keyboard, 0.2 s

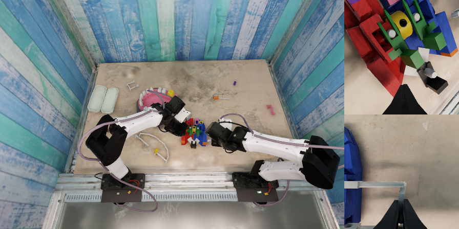R 215 866 371, 3 86 50, 100 2 -9, 6. L 39 852 386, 47 88 -3, 73 -41 -55, 0. Camera 924, -2 86 50, 100 2 0

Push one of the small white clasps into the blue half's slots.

R> a2 f7 w3 x6 L> d1 f11 w2
